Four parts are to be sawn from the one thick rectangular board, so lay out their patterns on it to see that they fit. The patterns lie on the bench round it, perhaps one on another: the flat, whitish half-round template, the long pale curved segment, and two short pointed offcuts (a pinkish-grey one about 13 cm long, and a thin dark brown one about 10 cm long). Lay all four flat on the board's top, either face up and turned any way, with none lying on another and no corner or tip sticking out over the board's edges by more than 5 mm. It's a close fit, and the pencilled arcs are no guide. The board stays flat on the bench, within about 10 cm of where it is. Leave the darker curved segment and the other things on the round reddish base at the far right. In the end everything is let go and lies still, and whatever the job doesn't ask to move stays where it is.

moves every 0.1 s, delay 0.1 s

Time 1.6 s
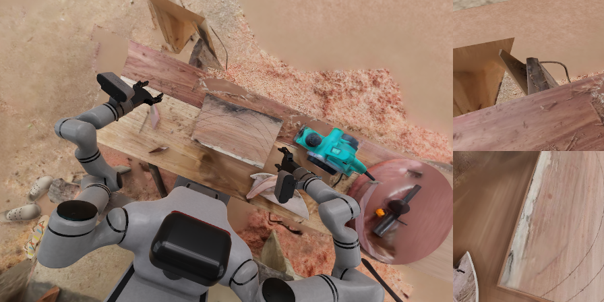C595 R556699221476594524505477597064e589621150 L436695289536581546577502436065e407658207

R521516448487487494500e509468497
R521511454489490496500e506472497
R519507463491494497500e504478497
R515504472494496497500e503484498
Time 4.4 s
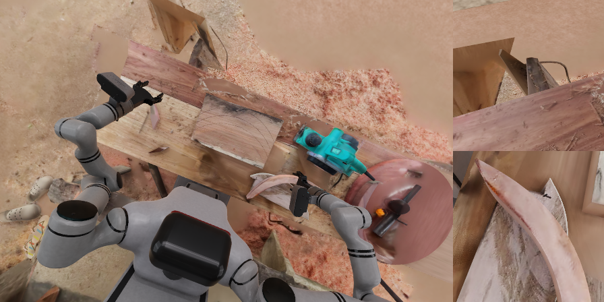C595 R576709196485599504512497599064e592606145 L436695289536581546577502436065e407658207

R498515499
R499513499
R499510499
R499507499
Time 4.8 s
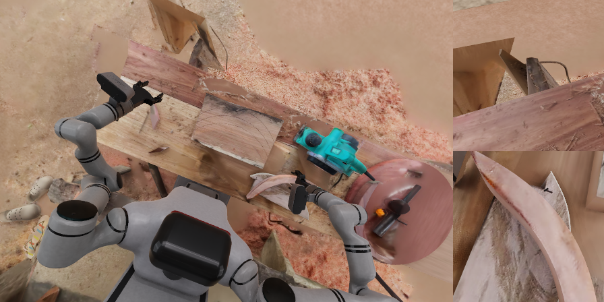C595 R576714196484599504512497599064e592610145 L436695289536581546577502436065e407658207

R499504500500500500460
R500502499500500500460
R500501499500500500460
R499500499499500500467
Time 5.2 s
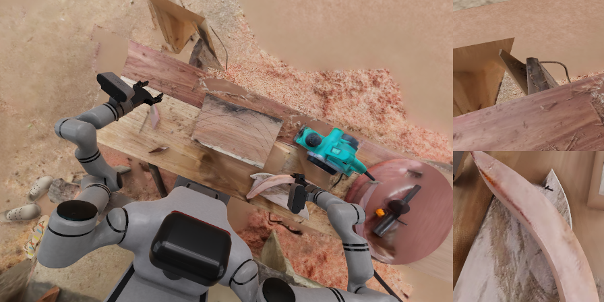C595 R576715196484599505512497599033e591611145 L436695289536581546577502436065e407658207

R499500499499500500470
R499501499500500500470
R499501500500500501470
R499483500
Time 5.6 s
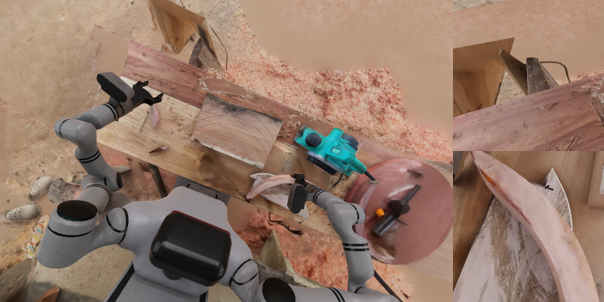C595 R576715196484599504512498599032e591610145 L436695289536581546577502436065e407658207

R499465500
R501474501
R502492499
R499500498
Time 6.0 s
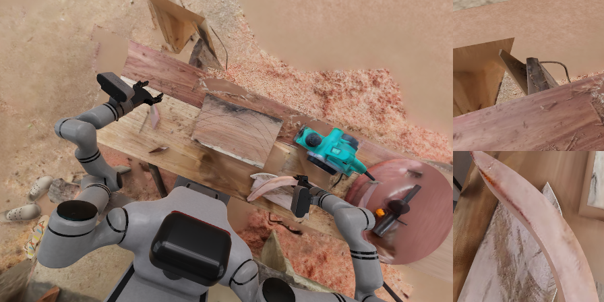C595 R576707197483599505512497599032e592605145 L436695289536581546577502436065e407658207

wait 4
R489497509496502503490
R479494520492504507490
R472491531493505508490
R471492529493505507490
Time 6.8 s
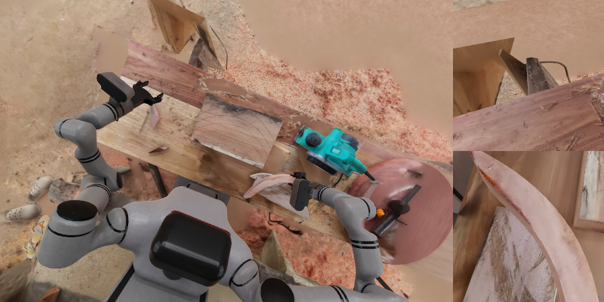C595 R571705201478598498517506598032e592607153 L436695289536581546577502436065e407658207

R471492527493505507490
R471492528494505506490
R471492528495504505490
R471492527495504504490
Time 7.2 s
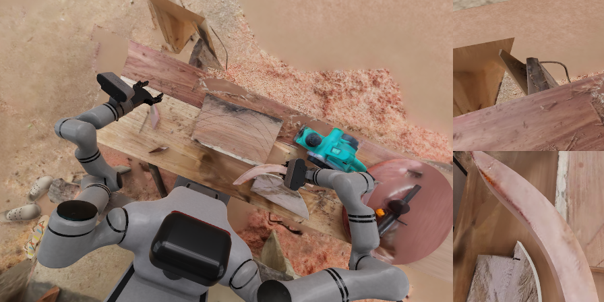C595 R560702211470595491525517595032e591610168 L436695289536581546577502436065e407658207

R481495518497502503490
R481495519498501502490
R479495522497503501490
R472492530499503502490
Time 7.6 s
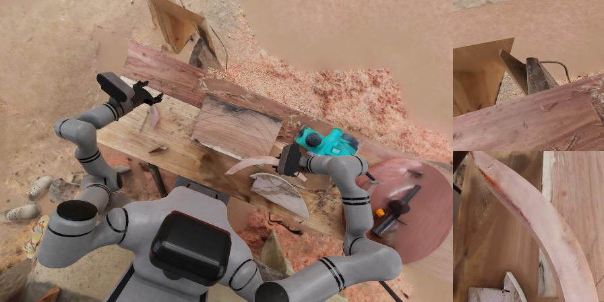C595 R553700219467594487529523593032e587612179 L436695289536581546577502436065e407658207

R481495518
R482496519499501501490
R480497525499503500490
R474495532501502499490
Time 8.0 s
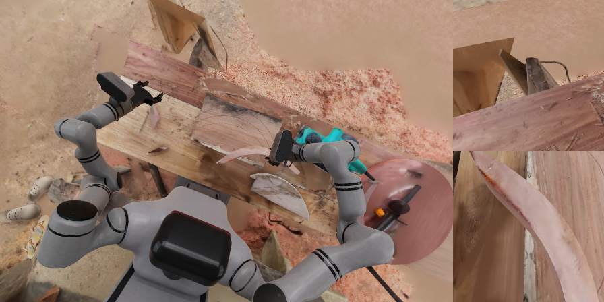C595 R545698228465593487532525591032e582612188 L436695289536581546577502436065e407658207

R483497519
R485499521501501499490
R485501528502502497490
R479499535503501497490
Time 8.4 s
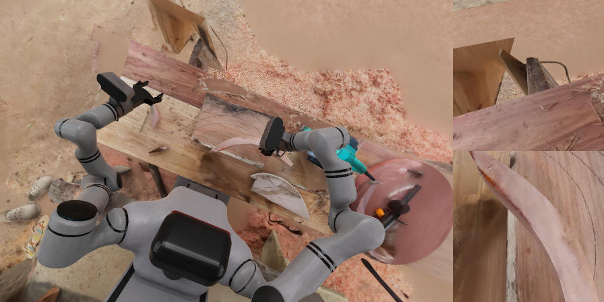C595 R538697238467594489536523590032e576612196 L436695289536581546577502436065e407658207

R485499522
R488502522503500497490
R489506529505500495490
R486505535506500495490
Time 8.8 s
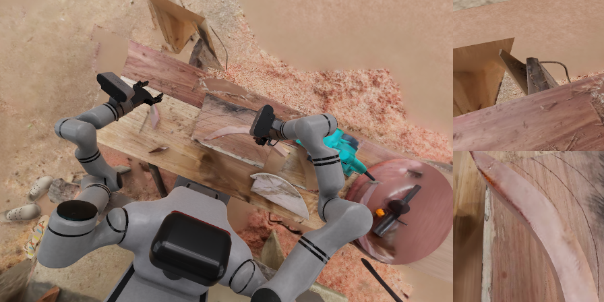C595 R533698248472596493538518591032e569612203 L436695289536581546577502436065e407658207

R490503523504500497490
R493504518504500497490
R497506518504500496490
R496506518504499496490
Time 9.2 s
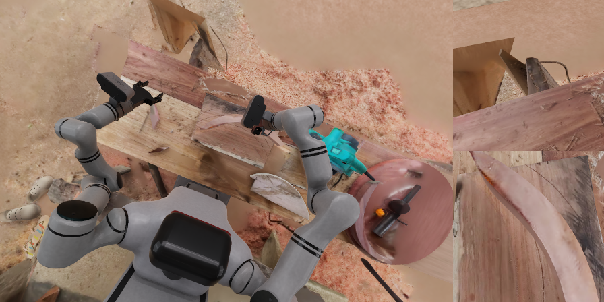C595 R530700258477597500539510591032e562611208 L436695289536581546577502436065e407658207

R496504515503499497490
R497503512503499498490
R498503510503499498490
R498503508
